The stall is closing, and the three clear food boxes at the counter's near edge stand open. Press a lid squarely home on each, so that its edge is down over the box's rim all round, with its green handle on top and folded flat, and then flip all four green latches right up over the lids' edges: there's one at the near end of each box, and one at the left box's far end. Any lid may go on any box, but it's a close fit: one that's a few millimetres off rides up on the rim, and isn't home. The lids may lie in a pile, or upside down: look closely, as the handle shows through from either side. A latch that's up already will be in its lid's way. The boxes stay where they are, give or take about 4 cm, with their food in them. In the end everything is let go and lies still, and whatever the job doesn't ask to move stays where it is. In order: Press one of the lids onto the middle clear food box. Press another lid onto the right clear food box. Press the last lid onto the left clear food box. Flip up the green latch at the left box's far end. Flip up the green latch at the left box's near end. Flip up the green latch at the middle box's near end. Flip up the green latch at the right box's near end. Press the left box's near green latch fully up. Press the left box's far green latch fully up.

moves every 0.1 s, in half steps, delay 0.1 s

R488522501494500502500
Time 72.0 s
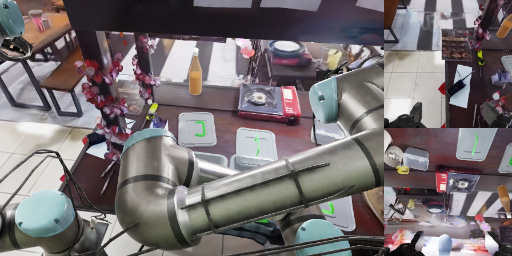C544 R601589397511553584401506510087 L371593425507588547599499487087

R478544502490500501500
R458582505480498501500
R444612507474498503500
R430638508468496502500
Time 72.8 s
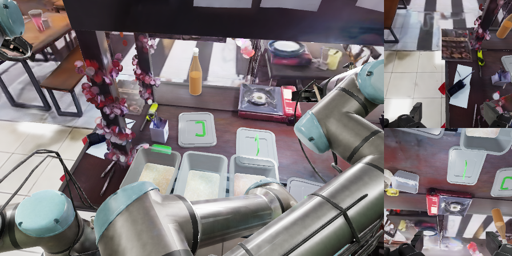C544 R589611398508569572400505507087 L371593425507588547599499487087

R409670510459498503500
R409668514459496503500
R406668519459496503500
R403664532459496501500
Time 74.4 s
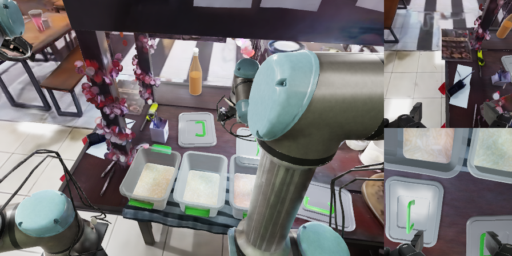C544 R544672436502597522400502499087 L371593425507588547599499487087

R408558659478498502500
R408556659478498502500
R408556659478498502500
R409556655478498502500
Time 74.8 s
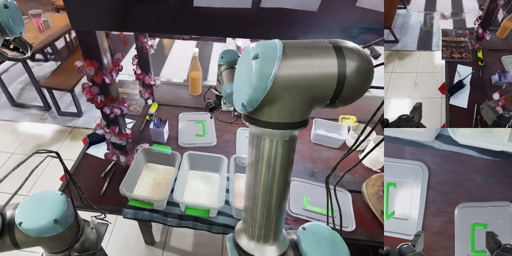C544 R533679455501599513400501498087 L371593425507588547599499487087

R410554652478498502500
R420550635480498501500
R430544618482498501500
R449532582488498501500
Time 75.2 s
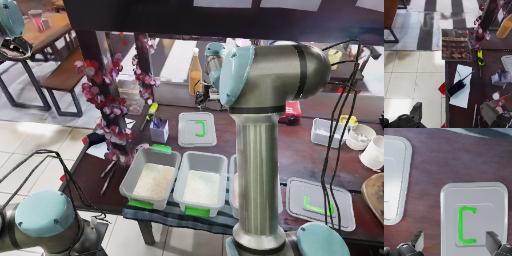C544 R523685473500600504400500497087 L371593425507588547599499487087

R466520552492498500500
R481512528
R490506515
R496502507
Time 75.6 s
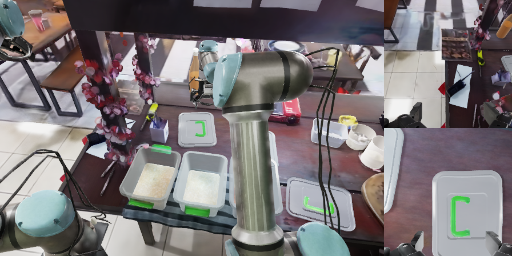C544 R518688481500600500400500496087 L371593425507588547599499487087

R497502503
hold
hold
hold
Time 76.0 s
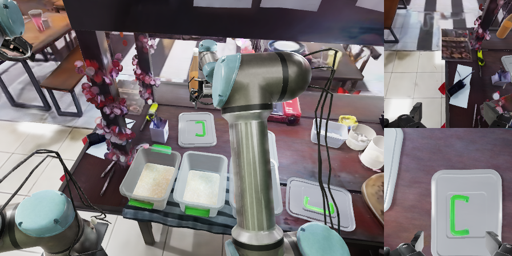C544 R517688482500600499400500496087 L371593425507588547599499487087

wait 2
R500522500500500500460
R500546500500500500460
R499582498500500500460
R499610498
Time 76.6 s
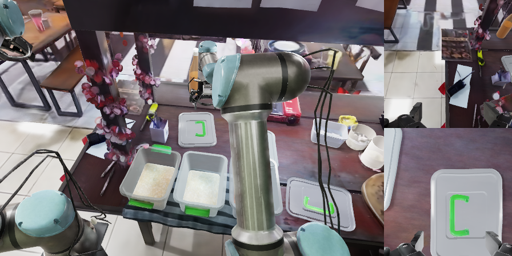C544 R517690482500600500400500496083 L371593425507588547599499487087

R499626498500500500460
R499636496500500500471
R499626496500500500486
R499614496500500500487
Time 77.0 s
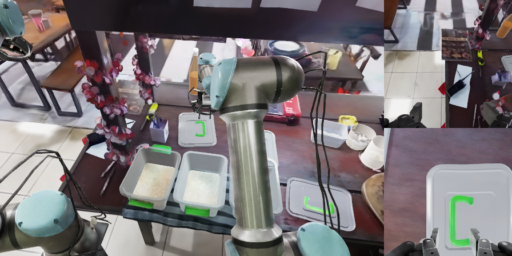C544 R517704482500600500400500496045 L371593425507588547599499487087

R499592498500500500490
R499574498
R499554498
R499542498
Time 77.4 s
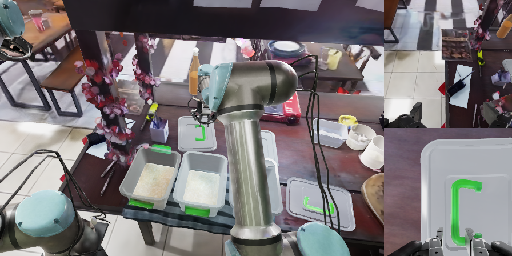C544 R517716482500600500400500496034 L371593425507588547599499487087

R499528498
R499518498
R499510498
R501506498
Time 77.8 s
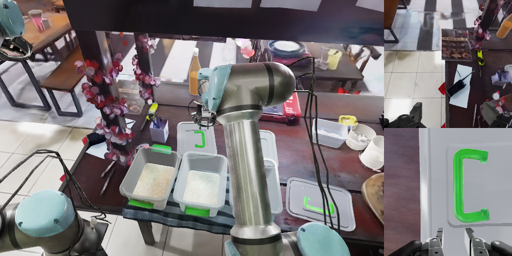C544 R517720482500600500400500496034 L371593425507588547599499487087

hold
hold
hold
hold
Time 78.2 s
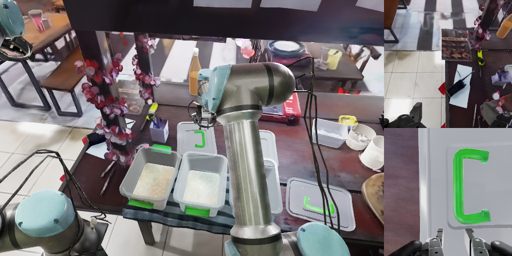C544 R517721481500600500400500496034 L371593425507588547599499487087

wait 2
R501476502
R501454502
R498424484
R498402468
R495416427
R493436388500498500500
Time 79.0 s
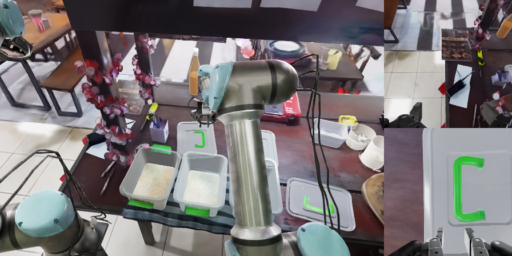C544 R517714480500600499400500496034 L371593425507588547599499487087

R492482386
R494522398
R496550429
R497564457
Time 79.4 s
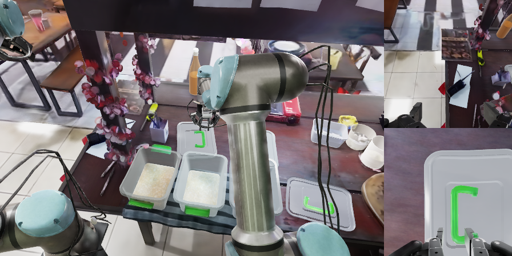C544 R516710467500600499400500496034 L371593425507588547599499487087

R498560478
R497554488
R498544494
R497534497
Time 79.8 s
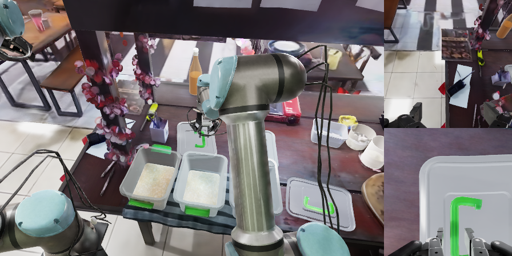C544 R516717463500600500400500495034 L371593425507588547599499487087

R498522499
R498514499
R498508499
R498504499
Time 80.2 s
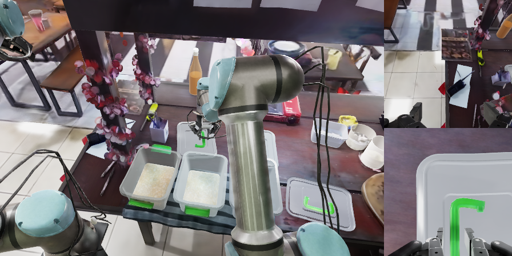C544 R516720463500600500400500495034 L371593425507588547599499487087

hold
hold
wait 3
R500500500500498500466
R500500500500498500466
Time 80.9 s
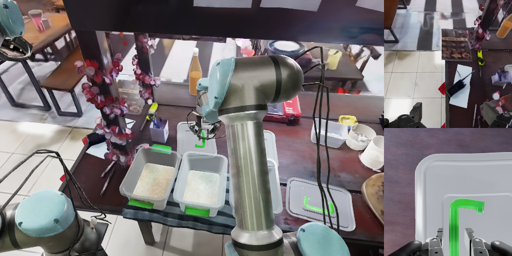C544 R516720463500600500400500495034 L371593425507588547599499487087

R500500500500498500466
hold
R500500500500500500475
R500500500500500500485
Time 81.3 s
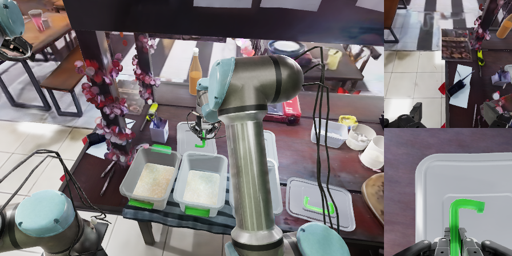C544 R516720463500600500400500495014 L371593425507588547599499487087

R502500499500500500485
R500500500500500500485
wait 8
R500476500
R501450502
R501406502
R501366504
R501336504
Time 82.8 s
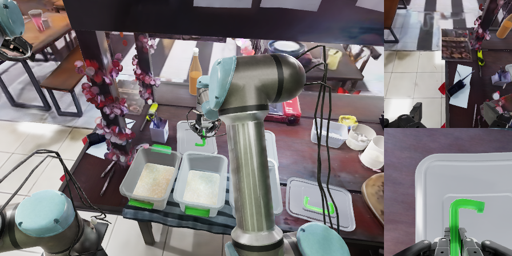C544 R516716462500600499400500495014 L371593425507588547599499487087

R501318504
R501308496
R502304491
R504342445502504499490
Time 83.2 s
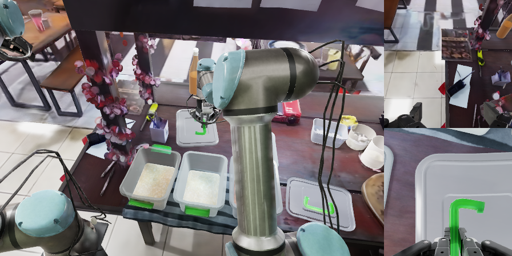C544 R516696463500600499400500495014 L371593425507588547599499487087

R507380403502508499490
R509426361502512499490
R511462331500514500490
R512484319500514500490
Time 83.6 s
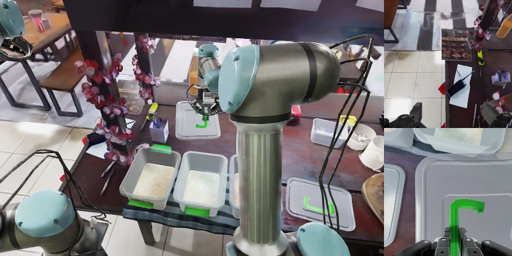C544 R517680453500600499400500497014 L371593425507588547599499487087

R514496310500516500490
R513502306502516501490
R513504306502516501490
R512504304502516501490
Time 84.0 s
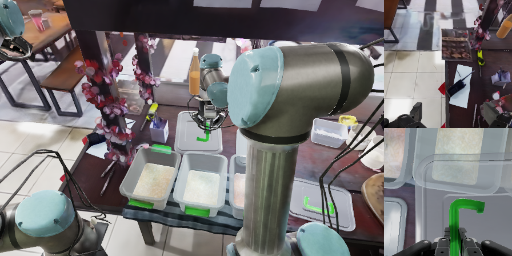C544 R518679430500600499400500504014 L371593425507588547599499487087

R512506304500516500490
R513506306500514500490
R512506311500514500490
R511506331500512500490
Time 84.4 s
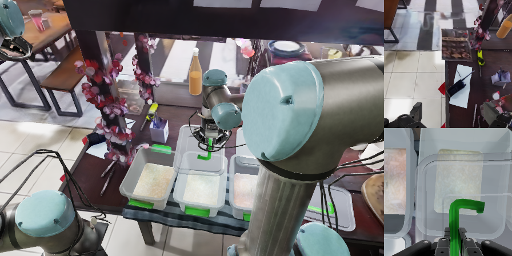C544 R520679407500600499401500510014 L371593425507588547599499487087

R510506352502512499490
R508504397502508499490
R505502434
R503500464
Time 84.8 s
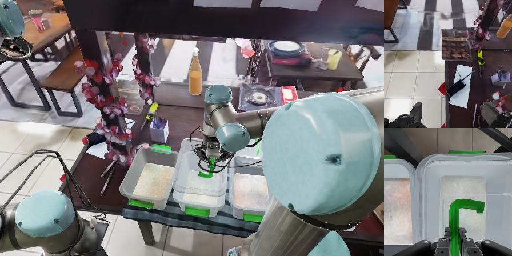C544 R521680389500600499401500515014 L371593425507588547599499487087

R502500483
R500498494
hold
hold
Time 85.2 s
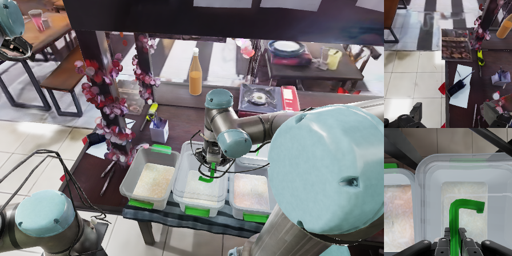C544 R521680385500600500401500516014 L371593425507588547599499487087

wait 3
R501520502
R501538502500502500490
R501548502
R501554498
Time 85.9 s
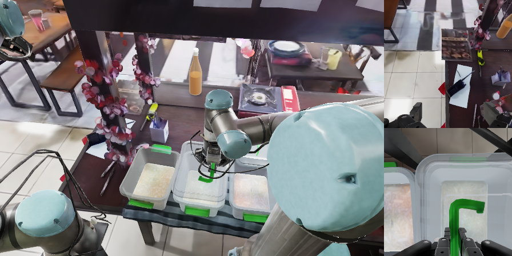C544 R521682386500600500401500516014 L371593425507588547599499487087

R501548498
R501542498
R501534498
R501530498
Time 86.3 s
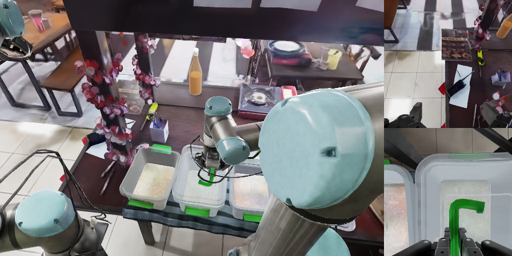C544 R521687386500600500401500516014 L371593425507588547599499487087

R501524498
R501520498
R501516498
R501514498
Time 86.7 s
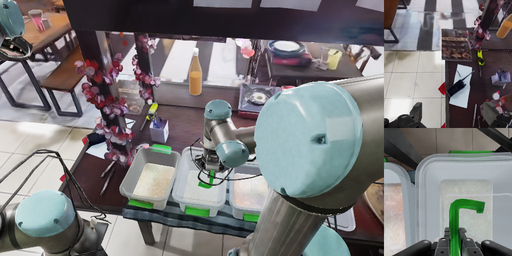C544 R521690386500600500401500516014 L371593425507588547599499487087

R501512498
R501508498
R501506498
R501504498
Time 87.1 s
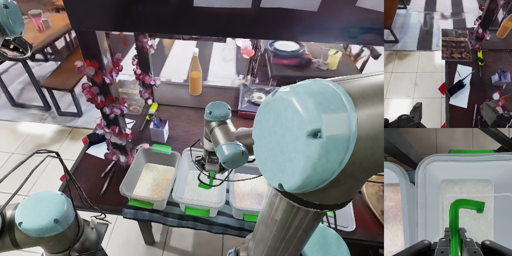C544 R521691386500600500401500516014 L371593425507588547599499487087

R501502498
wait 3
R499500498498500501519
R500500500500500500520
R500500500500500500520
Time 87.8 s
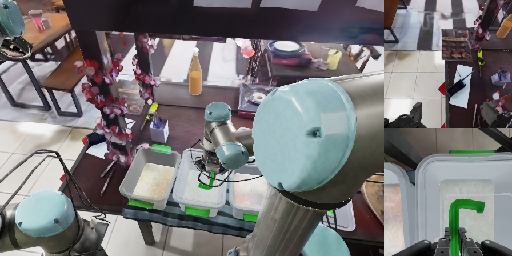C544 R521692385500600500401500517014 L371593425507588547599499487087

R498500501500500500520
R498500501500500500518
hold
hold
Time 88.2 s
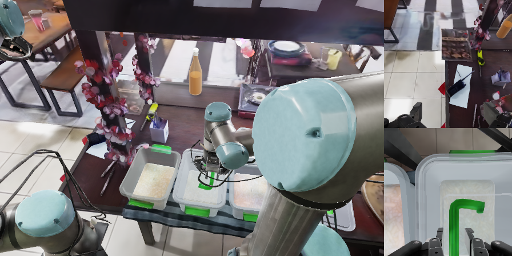C544 R521692385500600500401500517034 L371593425507588547599499487087

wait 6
R502474499
R502450499
R526438528
R550434557
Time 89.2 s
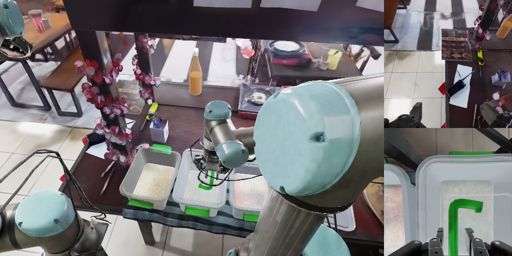C544 R521690385500600500401501517034 L371593425507588547599499487087

R580454590
R603474615
R617490630500498500500
R626502638
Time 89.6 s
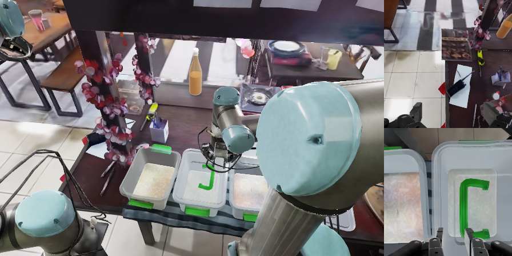C544 R529683395500600500401500517034 L371593425507588547599499487087

R631508643
R634512644500496500500
R634512644
R634514646
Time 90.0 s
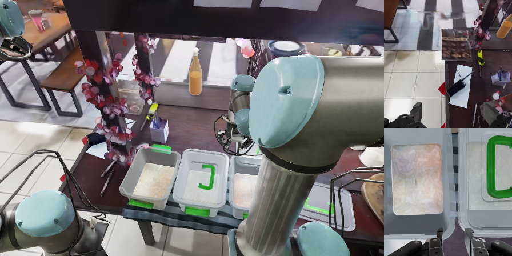C544 R544684412500600500401500516034 L371593425507588547599499487087

R634514646
R634514646
R633514643500498500500
R631514641
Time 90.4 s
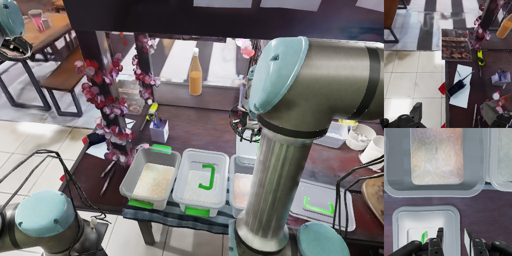C544 R560686430500600500401500515034 L371593425507588547599499487087

R616512626
R602512611
R572508578
R548506549
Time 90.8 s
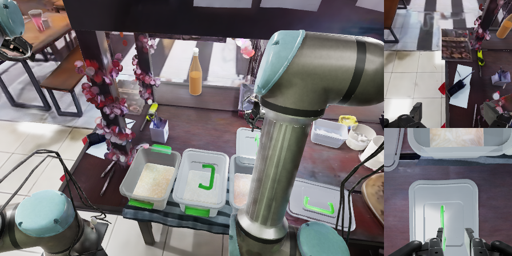C544 R574687445500600500401500514034 L371593425507588547599499487087

R528504526
R514502513
R507502504
hold
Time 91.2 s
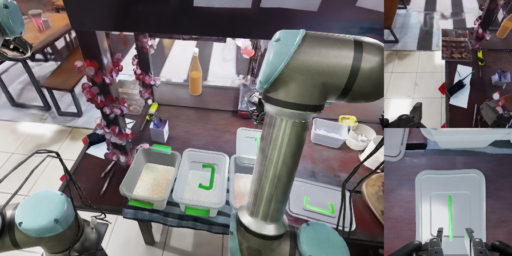C544 R578688450500600500401500514034 L371593425507588547599499487087

hold
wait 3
R498524499500498500500
R498548499
R498584501
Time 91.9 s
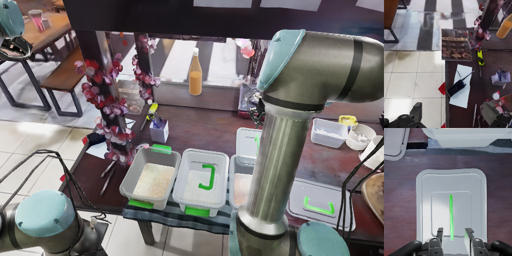C544 R579688450500600500401500514034 L371593425507588547599499487087

R498612501
R498618501
R498616501
R498596501
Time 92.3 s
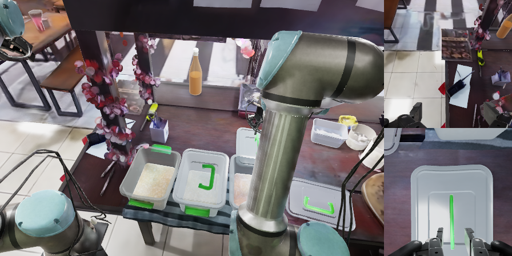C544 R579700450500600500401500513034 L371593425507588547599499487087

R498580501
R498558499
R499544498
R499528498
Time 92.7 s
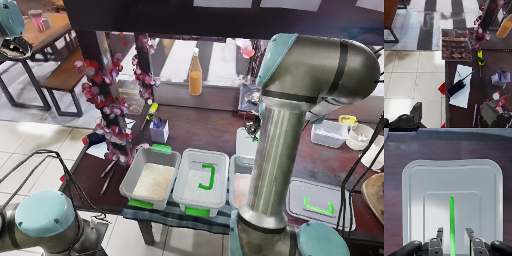C544 R579710450500600500401500513034 L371593425507588547599499487087

R500518500
R500510500
R500506500
hold
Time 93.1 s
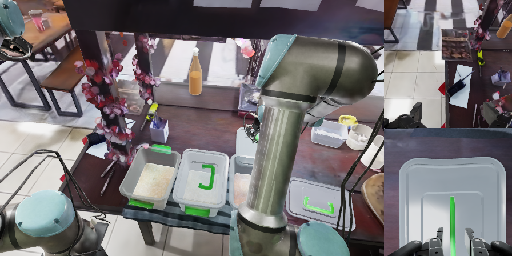C544 R579712450500600500401500513034 L371593425507588547599499487087

hold
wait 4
R500500500500498500466
R500500500500498500466
R500500500500498500466
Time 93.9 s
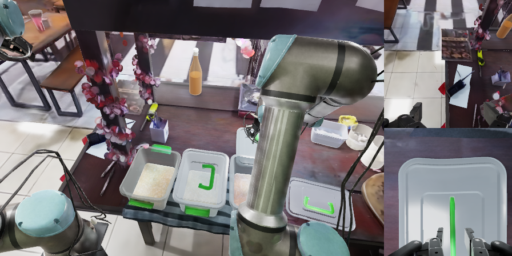C544 R579713450500600500401500513034 L371593425507588547599499487087

hold
R500500500500500500475
R500500500500500500490
R500500500500500500495
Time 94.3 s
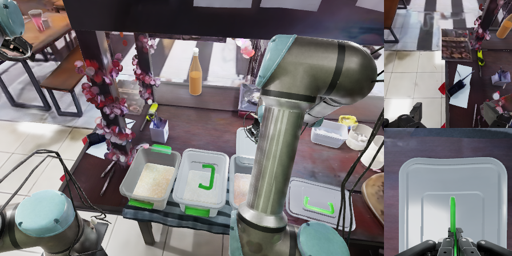C544 R579713450500600500401500512005 L371593425507588547599499487087

R500500500500500500495
R500500500500500500495
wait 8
R500476500
R500452500
R500412500
R501378502
R501350502
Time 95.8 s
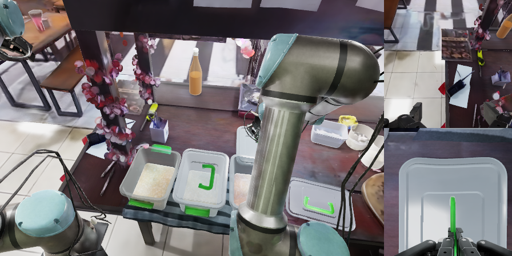C544 R579708450500600499401500512005 L371593425507588547599499487087

R501332502
R500320500
R499314498
R490340461
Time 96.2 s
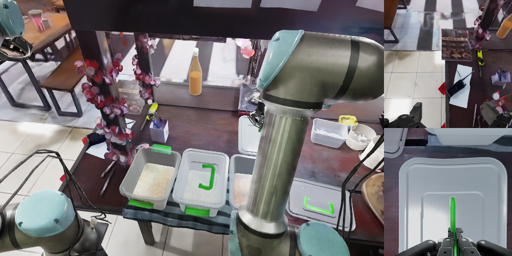C544 R579690450500600499401500512005 L371593425507588547599499487087

R480368425
R470412386
R461450355
R457478338
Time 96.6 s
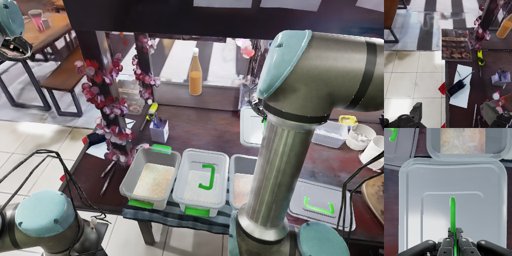C544 R577673443500600500401500512005 L371593425507588547599499487087

R454494328
R453502324
R453506322
R452506320
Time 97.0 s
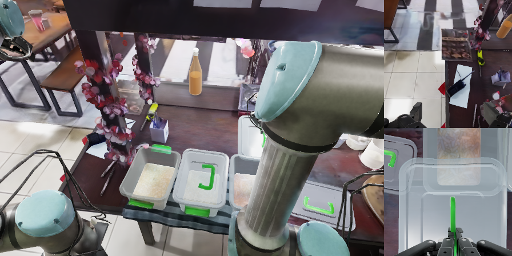C544 R572671423500600500401500512005 L371593425507588547599499487087

R452508320
R453508324
R454508328
R459508347
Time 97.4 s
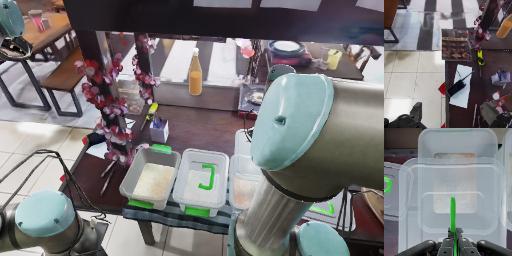C544 R566672401500600500401500512005 L371593425507588547599499487087

R464508367
R475506405
R484504438
R491504465
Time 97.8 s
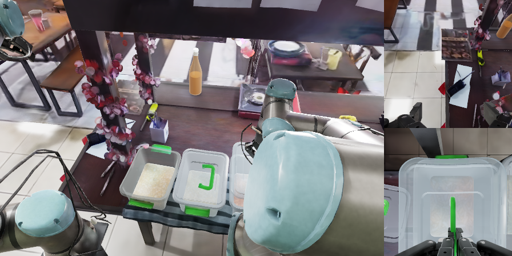C544 R562672385500600500401500512005 L371593425507588547599499487087

R495502483
R498502492
R497500497
hold
